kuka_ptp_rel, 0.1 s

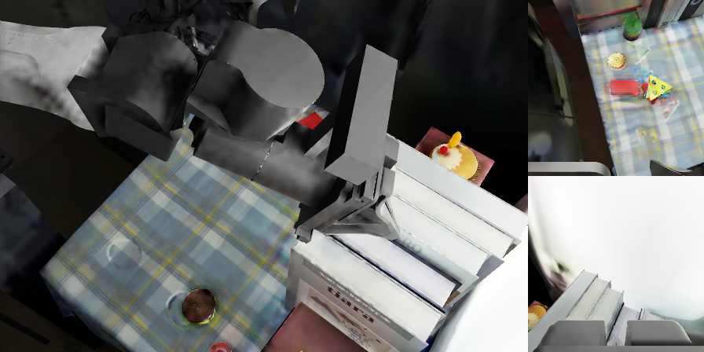R joints 19 130 136 -28 -3 -1, 599 -39 264, 85 34 -39, 37 -93 0, 0. L joints -3 70 59 -46 7 10, 278 221 146, 53 -15 -83, -26 -97 0, 73. Camera 616 -253 678, -30 41 -86, 81 59 0

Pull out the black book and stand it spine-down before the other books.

R: PTP_REL {A1 0.02, A2 -0.26, A3 -1.08, A4 0.60, A5 0.02, A6 0.01}
L: GRIP(74.0)
